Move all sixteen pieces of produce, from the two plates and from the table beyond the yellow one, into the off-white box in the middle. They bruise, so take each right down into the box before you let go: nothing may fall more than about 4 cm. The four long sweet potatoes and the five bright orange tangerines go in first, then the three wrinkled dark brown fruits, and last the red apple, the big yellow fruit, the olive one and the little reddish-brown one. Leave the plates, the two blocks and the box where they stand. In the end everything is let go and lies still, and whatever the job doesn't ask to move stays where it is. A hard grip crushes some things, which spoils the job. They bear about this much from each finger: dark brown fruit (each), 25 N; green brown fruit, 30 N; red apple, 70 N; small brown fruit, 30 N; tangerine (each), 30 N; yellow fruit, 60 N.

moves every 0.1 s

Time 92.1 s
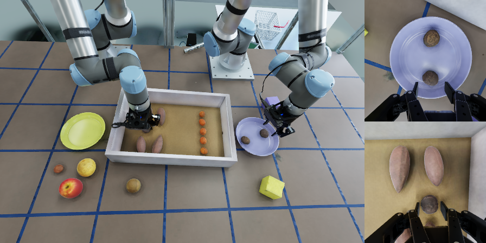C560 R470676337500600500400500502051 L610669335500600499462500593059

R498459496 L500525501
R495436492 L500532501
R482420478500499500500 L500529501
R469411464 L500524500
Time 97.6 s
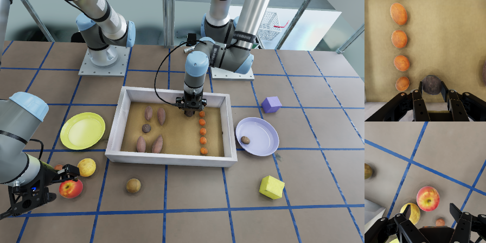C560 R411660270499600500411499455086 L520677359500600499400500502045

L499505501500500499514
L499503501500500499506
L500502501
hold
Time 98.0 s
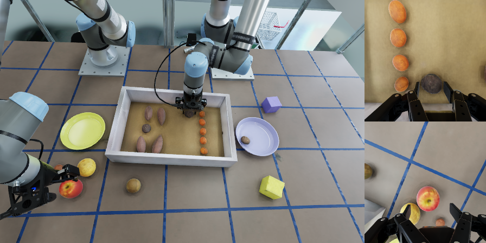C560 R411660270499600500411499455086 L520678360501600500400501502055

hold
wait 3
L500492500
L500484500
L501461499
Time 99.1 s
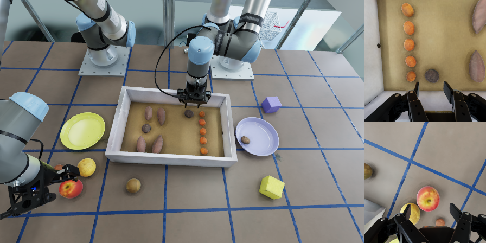C560 R411660270499600500411499455086 L523660358501600500400501504055

L568425465500519500500
L585447456500529500500
L596466451500537500500
L603481447500544500500
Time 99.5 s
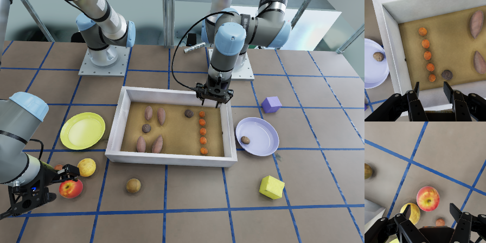C560 R411660270499600500411499455086 L541645348500600499403500525055

L607491446500549500500
L608504445500552500500
L607515446500553500500
L595536452500552500500
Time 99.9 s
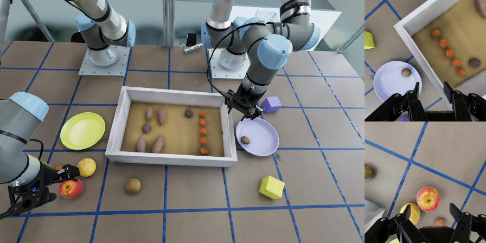C560 R411660270499600500411499455086 L567645335500600499422500563055

L583554458500550500500
L560563471500543500500
L540567481500537500500
L523557490500527500500
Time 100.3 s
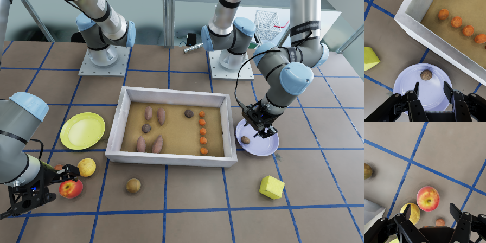C560 R411660270499600500411499455086 L583659326500600499451501587055

L512547496500518500500
L506531499500511500500
L503519500500506500500
L502510501
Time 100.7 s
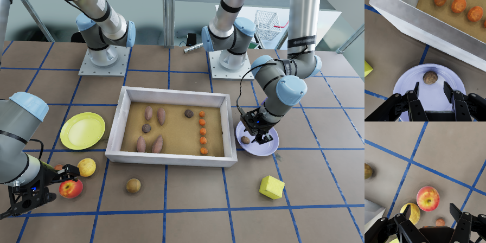C560 R411660270499600500411499455086 L585668325500600499462501592055

L501505501
L501503501
L500502501
hold
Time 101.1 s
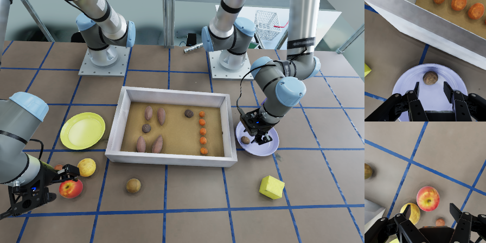C560 R411660270499600500411499455086 L585669325500600499463501593055

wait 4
L500507500
L499514500
L499523500
L499530500
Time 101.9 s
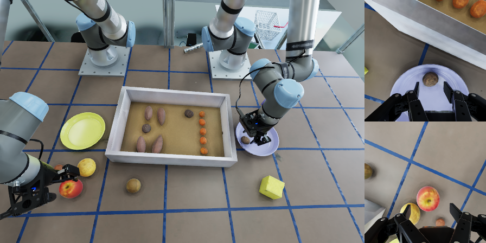C560 R411660270499600500411499455086 L585672326500600499462501593055

L499528500
L499523500
L499517500
L499511500
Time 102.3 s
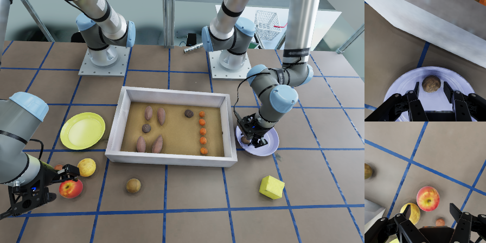C560 R411660270499600500411499455086 L585677326500600499462501593055

L499506500500500500484
L499503500500500500484
L499501500500500500484
hold
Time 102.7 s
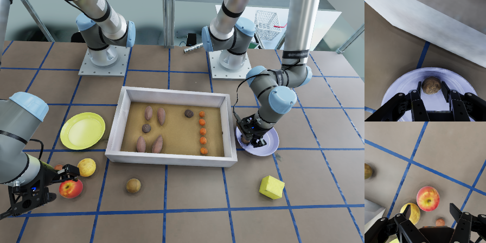C560 R411660270499600500411499455086 L585679326500600499462501593042

L500491500500500500492
L500481500
L500463500
L500446499
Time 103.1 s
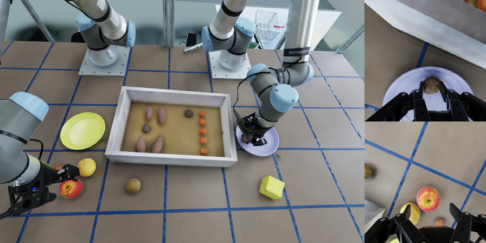C560 R411660270499600500411499455086 L585675326500600500462500593038

L501446499
L501450499
L501463499
L501474499
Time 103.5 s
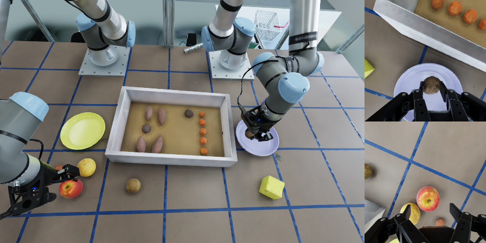C560 R411660270499600500411499455086 L584664326500600500462500593038

L501484499
L501490499
L501494499
L501496499
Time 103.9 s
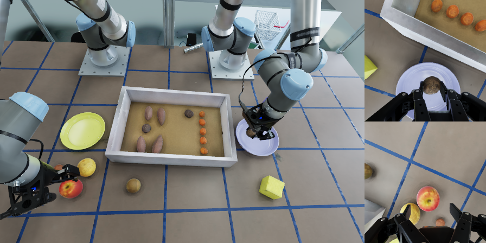C560 R411660270499600500411499455086 L584661326500600499462500593038

L501497499
L501498499
hold
hold
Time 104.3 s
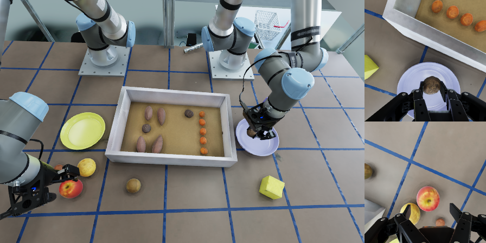C560 R411660270499600500411499455086 L585660326500600499462501593038

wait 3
R501507501 L499493501500496500500
R501514502 L499485501500492500500
R501527502 L482470506500481500500
R502538502 L466457511500472500500
R501542502 L438457520500460500500
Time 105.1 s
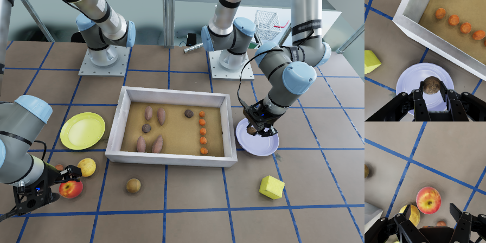C560 R411665271499600499411499455086 L581654327500600499450501587038

R501542501 L416462527500452500500
R501534501 L400473533500446500500
R501526501 L390483537500442500500
R501519501 L385496539500442500500
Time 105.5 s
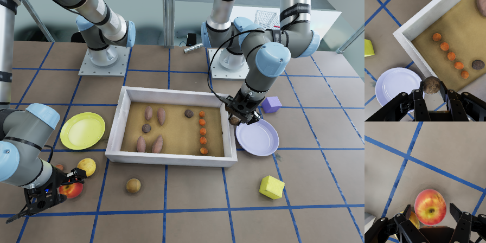C560 R411673271499600499411499455086 L559647333500600499419501558038

R501513501 L383507541501442500500
R501509501501500500462 L388528540501448500500
R500505501501500500462 L394546538501454500500
R500504501501500500462 L415563531500466500500
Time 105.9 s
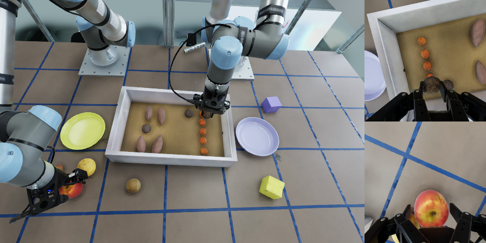C560 R411675271499600500411499455081 L533652341500600499402501518038

R500503500 L435575525500477500500
R500493500501500500471 L459574517500486500500
R500484500500500500482 L475570511500493500500
R500465500500500500482 L487555507500496500500
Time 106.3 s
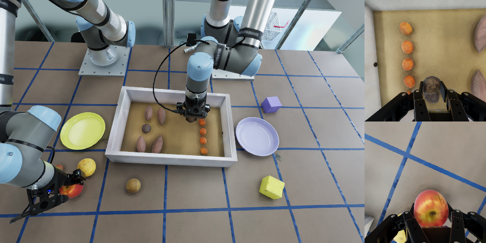C560 R411674271499600501411500455066 L521669345500600499400500503038

R500448499500500500482 L493542505
R500445499 L497528504501499500514
R500450499 L498517503501500500514
R500463499 L499510502501500500514
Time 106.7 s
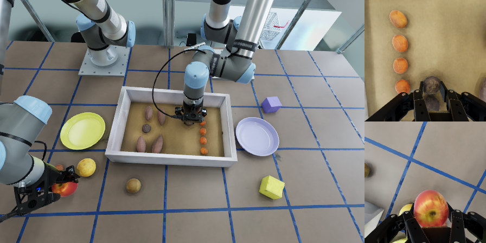C560 R411663271500600501411500455066 L519676346500600499400500502042

R500474499 L499505502500500500514
R500483499 L499503502500500500507
R500489499 L500502502
R500493499 L500502502
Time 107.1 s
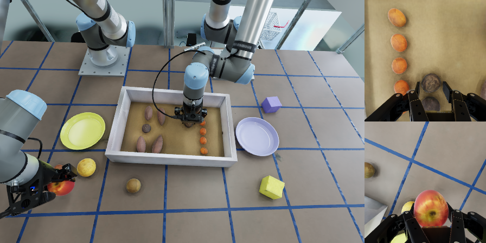C560 R411659271500600501411500455066 L519677346500600499400500502052

R500495499
R500496499
R501498500
hold
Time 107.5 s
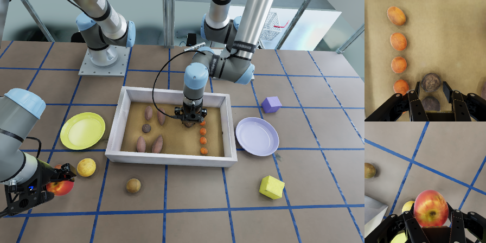C560 R411657271499600501411500455066 L519677346500600499400500502053

hold
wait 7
R499493500 L500493499
R499485500500501500490 L500486499
R499461500500503500490 L500466499
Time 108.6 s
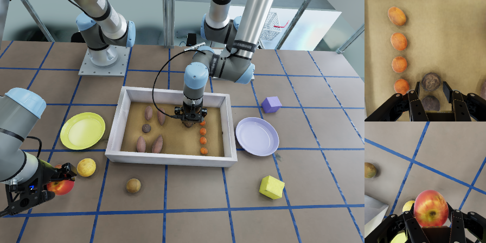C560 R411657271499600501411500455066 L519676346500600500400500502053

R499438499499505500490 L500448499
R502415500499507500490 L500426499
R504398501499509500490 L501410500
R530412512500511500490 L513403499
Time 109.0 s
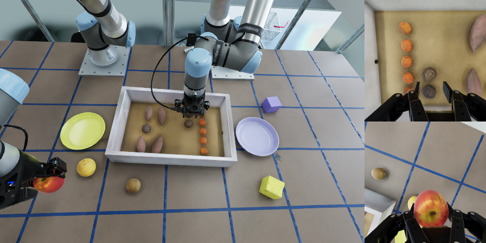C560 R412639271500600500408500460066 L519661346500600500400500502053

R556430523500512500490 L526400500
R581454533500513500490 L552418499
R597473540500514500490 L573437498
R606486545500515500490 L591460498
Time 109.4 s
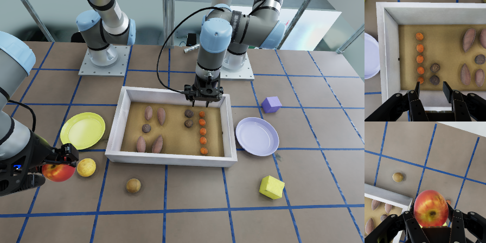C560 R428626278500600501405500470066 L530640345500600499400500502053

R610493547500516500490 L602477497
R611496548500516500490 L600489499
R612497548499516500490 L596495499
R613498548499515500490 L577498500
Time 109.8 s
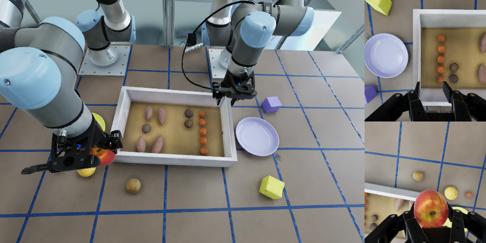C560 R455625289500600501401500483066 L554636345500600499400500502053

R613498549499514500490 L560500500
R613499549500513500490 L539500501
R613499549500512500490 L523501501
R613502548500511500490 L512501501
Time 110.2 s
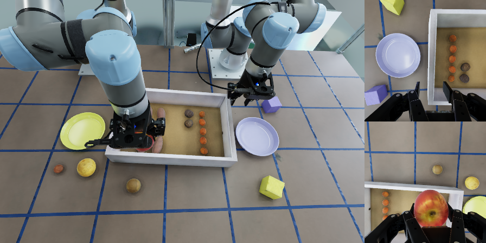C560 R482625301500600500400500494066 L565636345500600499400500502053

R613505547500510500490 L505501501
R590533538500507500490 L502500500
R568560529500505500490
R542585518500503500490
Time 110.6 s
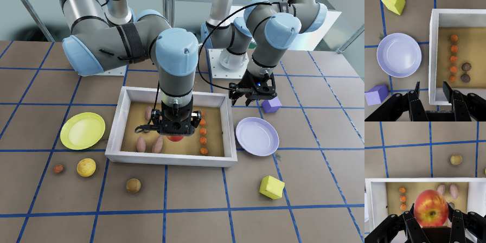C560 R505631311500600500400500501066 L566636345500600499400500502053

R523603511
R512605506
R505601504
R502588502
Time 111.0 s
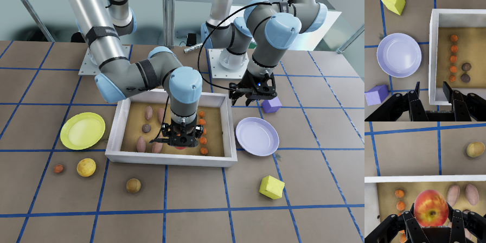C560 R509655312500600500400500502066 L566636345500600499400500502053

R501576502
R500557501
R500543501
R500527500500500500514
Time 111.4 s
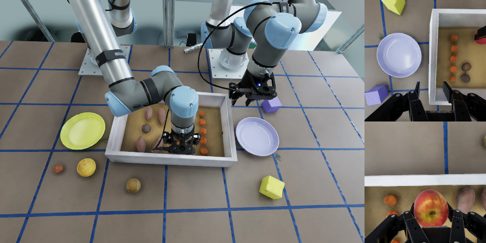C560 R510670313500600500400500502066 L566636345500600499400500502053

R499517500500500500514
R499509500500500500514
R499505500500500500514
R499503500500500500513
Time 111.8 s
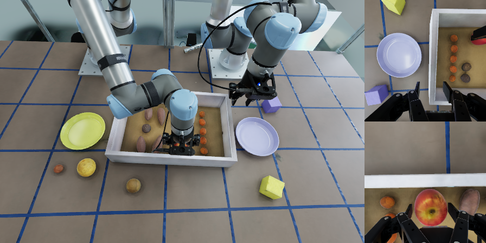C560 R510673313500600500400500502080 L566636345500600499400500502053

R499503500
R499502500
hold
hold
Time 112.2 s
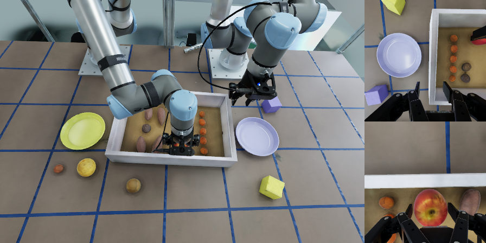C560 R509673313500600500400500502080 L566636345500600499400500502053

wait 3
R501491500
R501483500
R498458499
R497434497
R480415493
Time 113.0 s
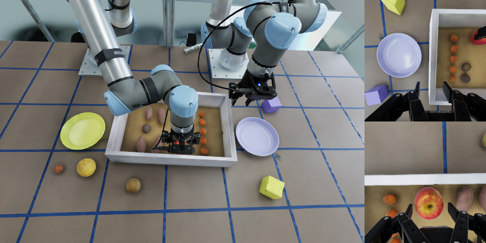C560 R509666313499600501400499502080 L566636345500600499400500502053

R465404490
R439414484500498500500
R418427480500497500500
R401449476500494499500
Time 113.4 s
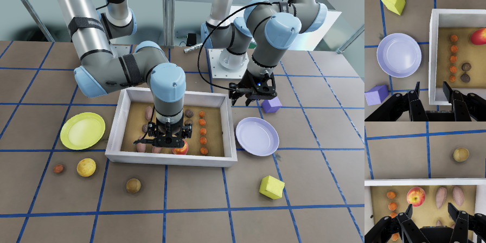C560 R496646309499600501400499501080 L566636345500600499400500502053

R389468474500492499500
R383482473500490499500
R380490472499489500500
R379494471499488500500
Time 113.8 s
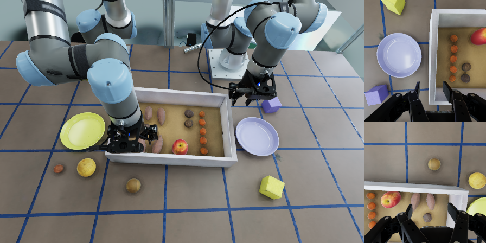C560 R469641302500600501400500493080 L566636345500600499400500502053

R378496471499487500500
R379504471499487500500
R379511471500487500500
R392532474500487500500
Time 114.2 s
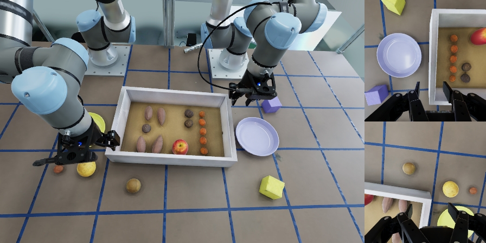C560 R439642294499600500402500482080 L566636345500600499400500502053

R405550478500488500500
R431563484500490500500
R453569490500491500500
R473559494500494499500
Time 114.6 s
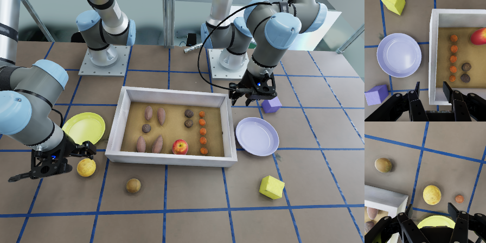C560 R421655290499600500404499474080 L566636345500600499400500502053

R486548497500496499500
R493531499
R497519500
R499510500
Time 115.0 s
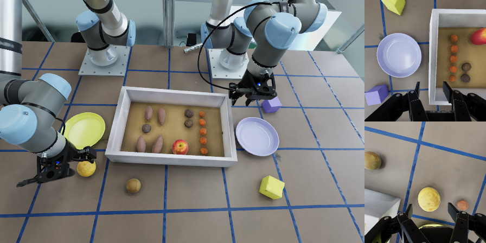C560 R418664289500600500404500471080 L566636345500600499400500502053

R500505500
hold
hold
hold
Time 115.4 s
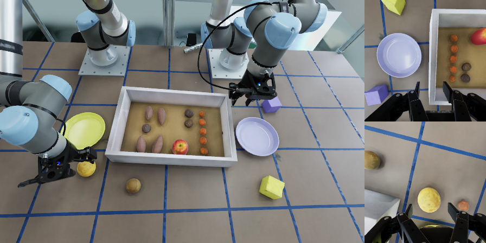C560 R418665289500600500404500471080 L566636345500600499400500502053

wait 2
R500505500
R500511501
R500522501
R500531501
R500533500
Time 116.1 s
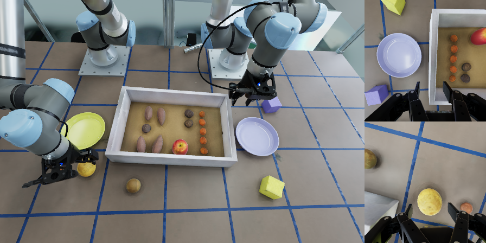C560 R418669289500600500404500471080 L566636345500600499400500502053

R499533500
R499526500
R500519500
R500513500
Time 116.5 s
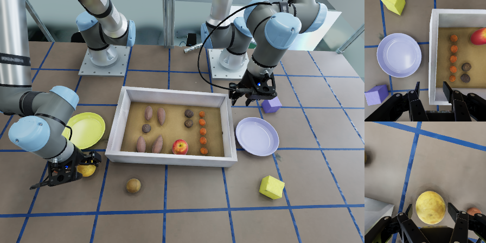C560 R418676289500600500404500471080 L566636345500600499400500502053

R500509500
R500505500500500501465
R500502500500500501465
R500500500500500501465
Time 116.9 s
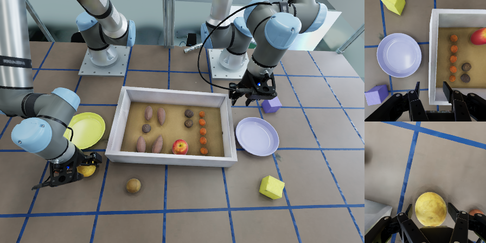C560 R418678289500600500404500471075 L566636345500600499400500502053

hold
R500490501500500500474
R501481501500500500487
R500463501500500500488
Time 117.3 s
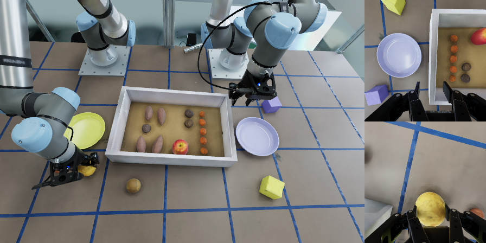C560 R418677290500600501404500471057 L566636345500600499400500502053

R500446499499500500488
R500445498499500500488
R500449498
R500462499
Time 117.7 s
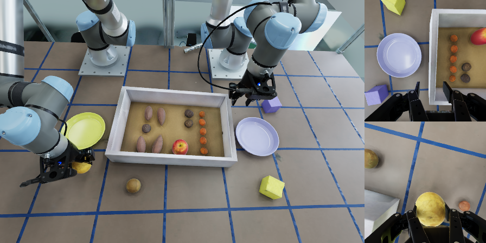C560 R418665290500600501404500471057 L566636345500600499400500502053

R500474499
R500483499
R500490499
R500493499
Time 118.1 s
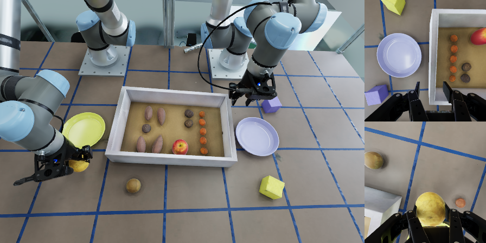C560 R418661290500600501404500471056 L566636345500600499400500502053

R500495499
R500496498
R500496498
R500497499
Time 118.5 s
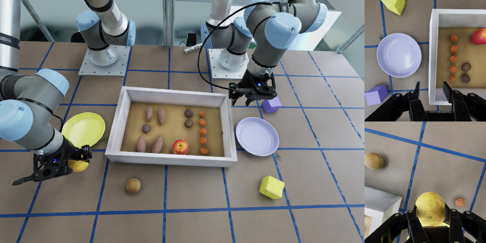C560 R418660290500600500404500471056 L566636345500600499400500502053

hold
hold
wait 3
R500494500
R500487500500501500490
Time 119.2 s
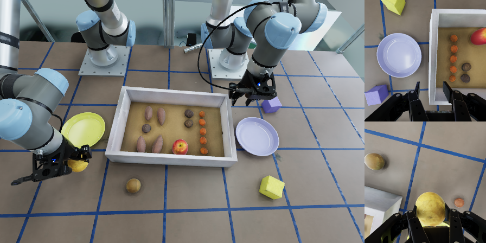C560 R418659290500600500404500471056 L566636345500600499400500502053

R513472506500503500490
R525458511500505500490
R550457522500507500490
R570460531500508500490
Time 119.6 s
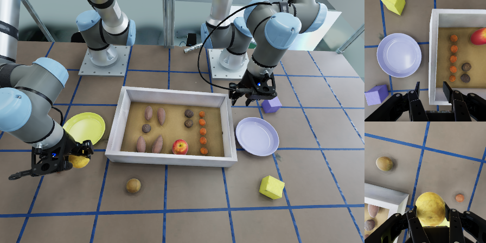C560 R424651292500600500403500474056 L566636345500600499400500502053

R586470539500510500490
R596480544500511500490
R602489548501512500490
R604495549500512500490
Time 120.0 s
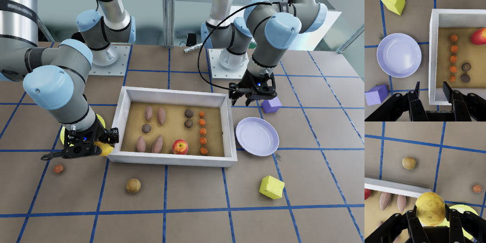C560 R446645302500600500401500483056 L566636345500600499400500502053

R605498550500512500490
R606500550500512500490
R606501550500512500490
R606502550500511500490
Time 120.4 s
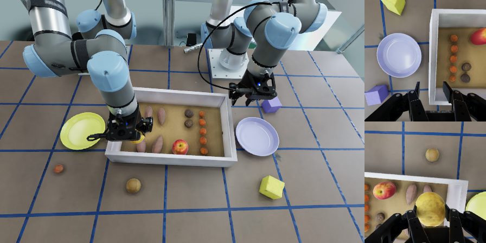C560 R471644314500600500400500493056 L566636345500600499400500502053

R605511549500510500490
R604519548500508501490
R595537543500506501490
R586553539500504501490
